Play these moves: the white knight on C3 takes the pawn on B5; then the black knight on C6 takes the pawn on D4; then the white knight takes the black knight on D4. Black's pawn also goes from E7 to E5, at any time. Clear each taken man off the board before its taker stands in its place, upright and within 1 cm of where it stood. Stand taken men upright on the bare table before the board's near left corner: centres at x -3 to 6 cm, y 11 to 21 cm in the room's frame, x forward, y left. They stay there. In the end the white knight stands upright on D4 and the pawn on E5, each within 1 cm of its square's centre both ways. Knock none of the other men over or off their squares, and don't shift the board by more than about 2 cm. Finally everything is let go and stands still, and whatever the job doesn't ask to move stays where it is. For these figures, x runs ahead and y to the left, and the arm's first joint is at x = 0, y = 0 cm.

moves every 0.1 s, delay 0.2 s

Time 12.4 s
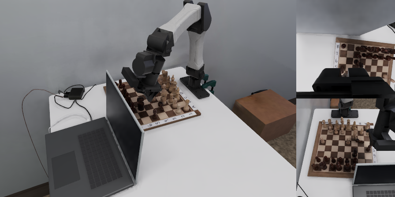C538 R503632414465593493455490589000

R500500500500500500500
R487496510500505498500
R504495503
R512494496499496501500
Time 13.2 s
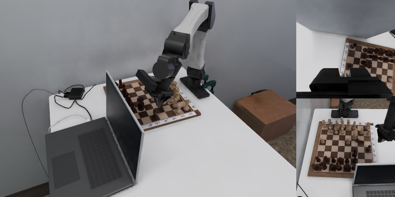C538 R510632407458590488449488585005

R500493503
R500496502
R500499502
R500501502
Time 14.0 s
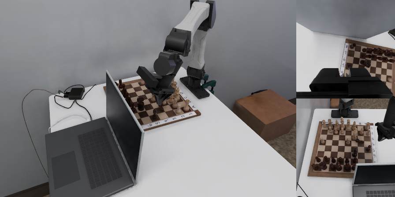C538 R510630407457589486449489585009

R507502516507472488500
R510501522510462484500
R513499524512455482500
R513497525515450482500
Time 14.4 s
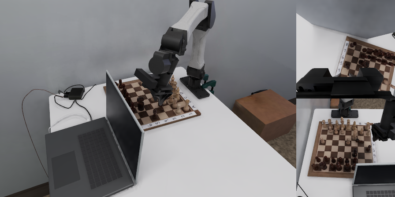C538 R510631412466593486437489577028

R512497523516448483500
R512501523519447485500
R512504527522447486500
R510503526521451489500
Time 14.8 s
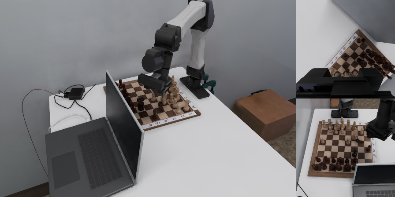C538 R513630421489599491407493535028

R506501522519456492500
R503508514514466496500
R500517509511475498500
R498523506508484499500
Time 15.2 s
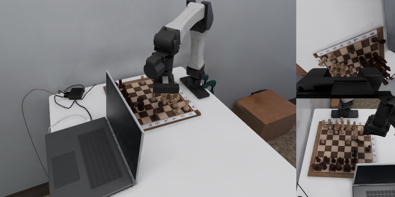C538 R516630428499600505400500498028

R496522501504491500500
R493515495501494502500
R493511492500496502500
R493507492500497502500
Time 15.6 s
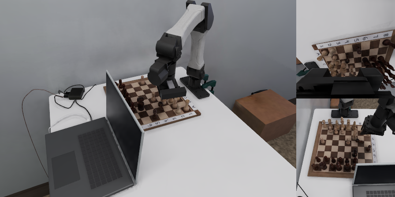C538 R517635432502599512402504483028

R494507494
R495506495
R496506495
R497506495
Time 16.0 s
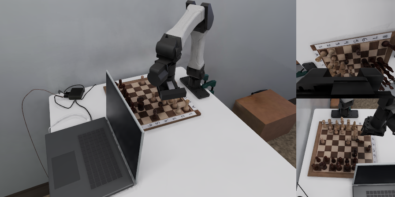C538 R517635432501599512402503481028

R498504496
R499501498
hold
hold
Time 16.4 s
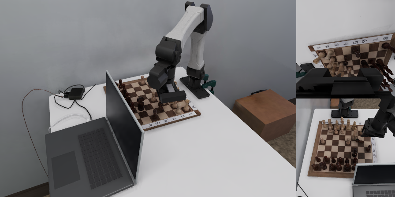C538 R516637430500599512402502480028

hold
R500504500500501500500
R500509500499502500500
R500520500499503500500
R501529500500504500500
R500534499499504500500
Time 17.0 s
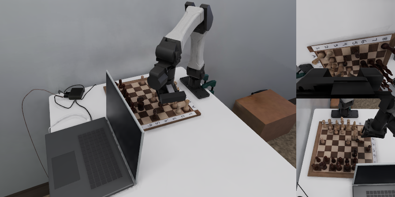C538 R516639430499599512402502480028

R499536498499504501500
R498532496498504501500
R497528495497503501500
R497522495497503502500
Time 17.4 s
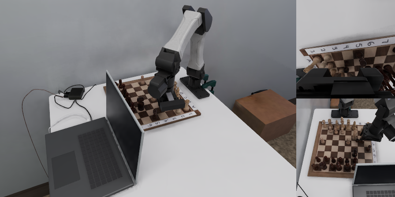C538 R517649432501599514402504481028

R498518496497503501500
R499513497498503501500
R499511498499503501500
R500509499499503500500
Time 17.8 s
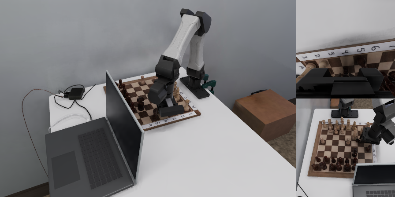C538 R516655431499599513402502481028

R500507500500503500500
R501505501500503500479
R502504501500503500479
R502503502500503499491
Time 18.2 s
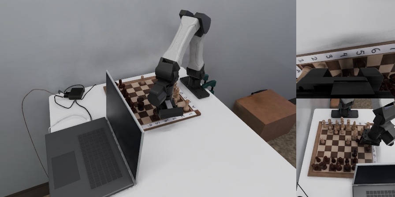C538 R515657430499599512402501481022

R503503502500503499494
R503503502500503499493
R503503502500502499493
R503503502
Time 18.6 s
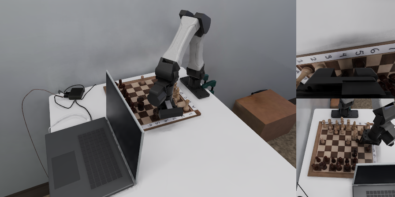C538 R515657430498599512402500482014

R503503502
R503503502
R503503502
R503503502
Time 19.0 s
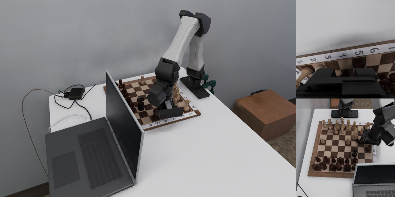C538 R515657430498599512402500483014

R503503502
R503503502
R503503502
R503503502
R503503501
R503503501
R503503502
R503503502
R502498501
R501494499
R501486498
R502477497
R501459493
R501442490
R502431488496502500490
R506426489494503499490
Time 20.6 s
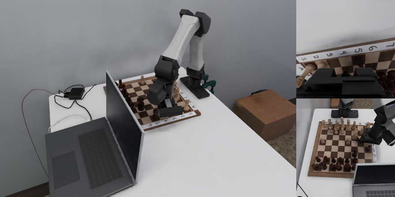C538 R515651429499599513401501484014

R514435481485509498490
R521445471476515496490
R529463455465522497490
R532474439456527498490
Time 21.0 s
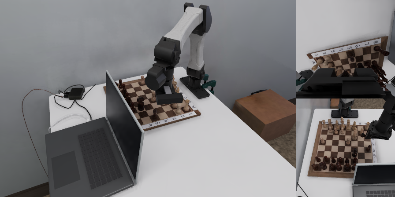C538 R515634422498600502400498491014

R531481426449530504490
R528484419445532507490
R522482412443533513490
R516477407441535517490
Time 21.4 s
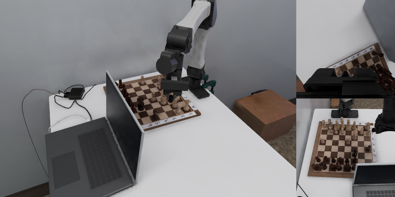C538 R527632408492593465402498517014

R509470405441537524490
R505464406440539527490
R500458411442540531490
R497458418444541532490
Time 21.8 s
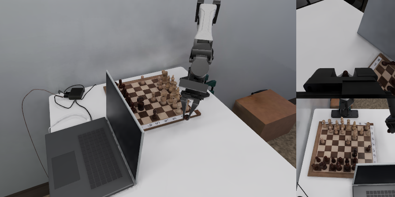C538 R539636385464566434410492542014

R493466437452537529490
R491471455458533524490
R488481474467525517490
R487489484474518510490
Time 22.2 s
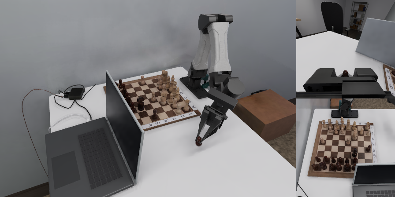C538 R544640364435528429424487564014

R489494491479512505490
R493501493484507503490
R496504494489504501490
R498505494492503501490
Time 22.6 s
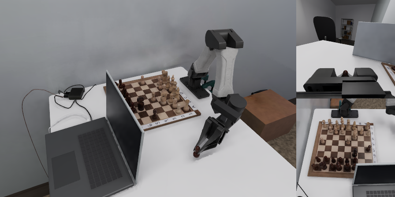C538 R541646361423507437436491577014

R499500494493502501490
R499497494494502501490
R498492494496502501490
R499489494496502501490
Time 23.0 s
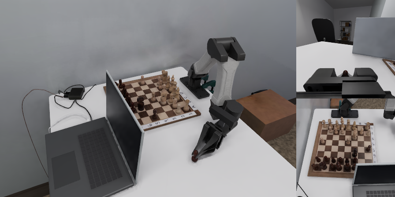C538 R541652361422504438438495578014

R499488494497501501490
R499489494497501501490
R499490494
R499490494
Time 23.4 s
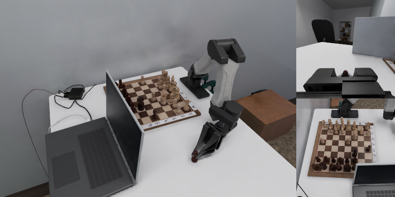C538 R541652361421503438438496578014

R499491495
R499494497
R500497499
hold
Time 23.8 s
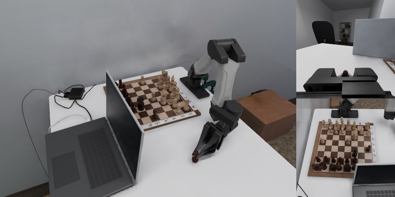C538 R541650359421501438438497579014

hold
hold
R500501499
R501503499
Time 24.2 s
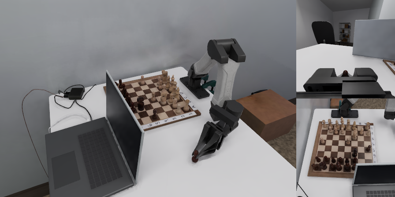C538 R540649359421501439439497579014

R501505499
R501508500
R500510501
R500511501
R500509501
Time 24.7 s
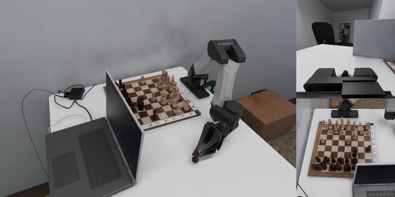C538 R540650359421501439439498579014

R500508500
R500507500
R500506500
R500505501
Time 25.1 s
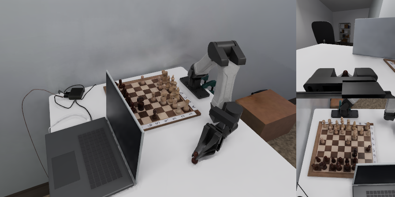C538 R540651359421501439439498579014

R500505501
R500505501
R500505501
R500503501
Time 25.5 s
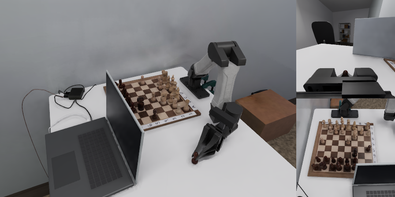C538 R540652359421501439439498579014

hold
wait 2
R500501500500500500515
R500501500500500500515
R500501500500500500514
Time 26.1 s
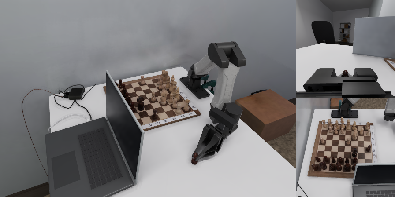C538 R540652359421501439439497579014

hold
hold
hold
hold
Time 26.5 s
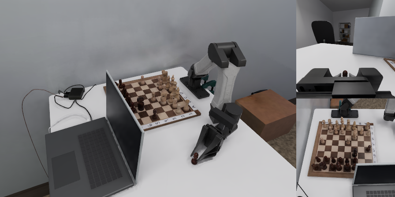C538 R540653359421501439439497579027

hold
R505497503501500498500
R509495507503500497500
R517491514505500494500
R524484520507500491500
R519475516504501492500
R510472511502501495500
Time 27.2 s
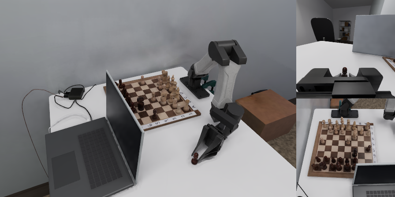C538 R544652362421507439438495578027

R499476509506499495500
R495477508510496493500
R493482504518486485500
R493487500523477478500
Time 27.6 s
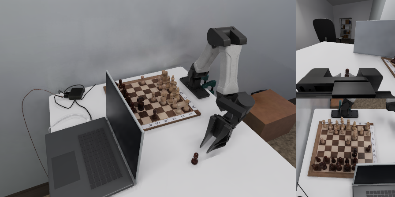C538 R548643363423513437437497577027

R495499497533468472500
R501511500542462469500
R509521505549457470500
R517526514553455472500
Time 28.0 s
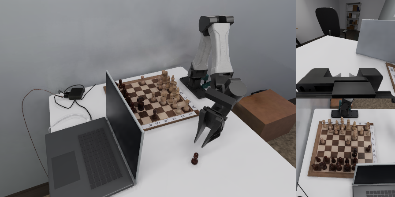C538 R539635358441539429423499563027

R522531521550459478500
R524537529548464482500
R523535536538474487500
R519524534527482491500
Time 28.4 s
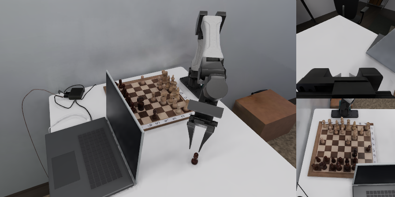C538 R537635353475573437406497534027

R515512529516489494500
R510503519509494496500
R507499510505496497500
R505497506503497498500
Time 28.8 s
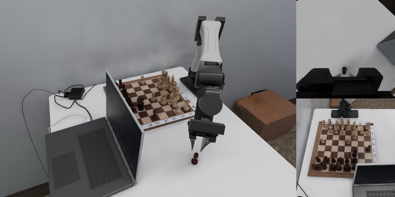C538 R541642360488587451402498520027

R503497503
R502498502
hold
hold
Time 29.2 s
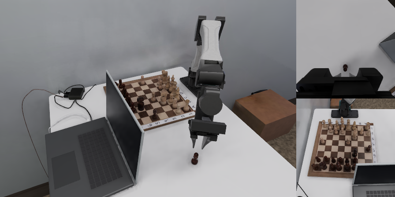C538 R542641361491588453402499518027

hold
hold
R499499499
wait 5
R498506495499501500516
R497513491499500500516
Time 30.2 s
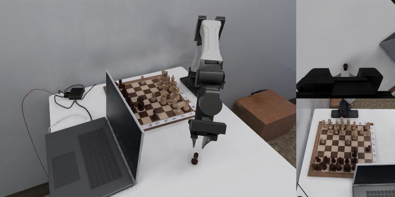C538 R542641362491588454402499517027

R497525490499500500509
R496538490
R497539495
R498535500
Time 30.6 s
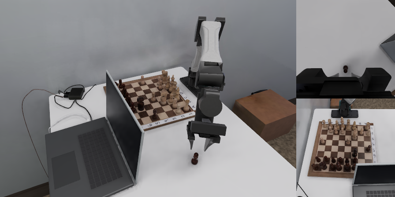C538 R542643360491587452402499517043

R499523501
R498513500
R498510500
R499511502
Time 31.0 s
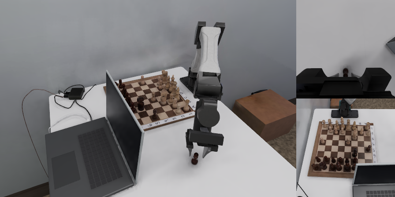C538 R542650359491587452402499517043

R499511503
R499512504
R499511504
R499510504
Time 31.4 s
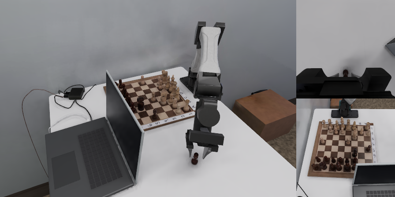C538 R542650358491587451402499517043

R500506503
hold
hold
R500498499
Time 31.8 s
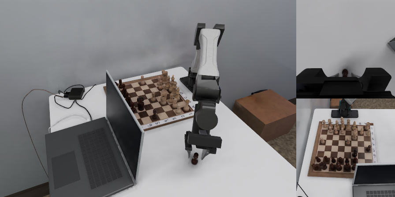C538 R541653359491588453402499518043

R500498499
R500498499
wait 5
R500498499500500500464
R500498499500500500464
R500498499500500500476
R500499499500501500494
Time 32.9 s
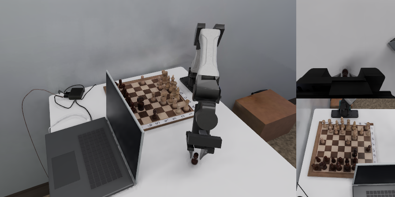C538 R542653359491588453402500517014

R500498499500501500494
R500498499500501500494
R501491501
R502484503500500500490
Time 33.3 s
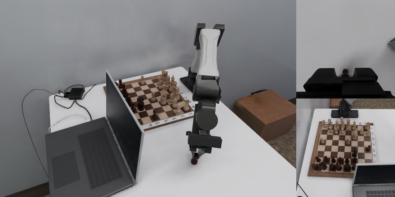C538 R542653359491588453402500517014

R508478516500498500490
R515471528500496500490
R527473549499492500490
R535477564499489500490
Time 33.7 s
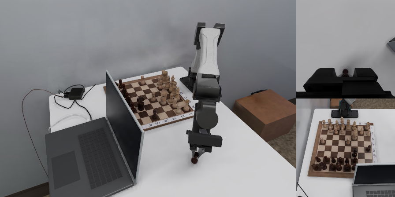C538 R542651361492588454402500517014

R543486572499486500490
R544492569498485500490
R542495567497485500490
R541496565496486500490
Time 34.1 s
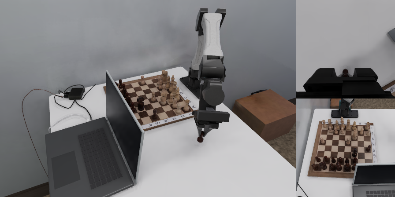C538 R554645384497589455400500506014

R540495565496486500490
R540496566496487500490
R539498569498487500490
R537502574500489500490
